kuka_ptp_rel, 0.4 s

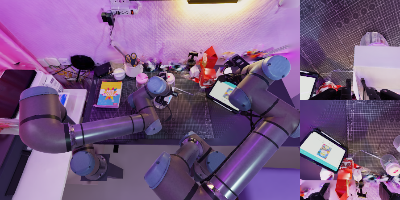R joints 44 -127 110 -95 -71 -40, 371 -412 435, 48 -2 -87, 3 100 -1, 87. L joints 21 -86 109 -139 -74 -36, 407 -126 262, 41 -30 -86, 49 87 -7, 19. Camera -99 -26 1090, 48 2 -88, 1 -100 -2

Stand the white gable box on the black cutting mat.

L: PTP_REL {A1 0.27, A2 0.98, A3 0.05, A4 -1.10, A5 -0.12, A6 0.25}
L: GRIP(19.7)
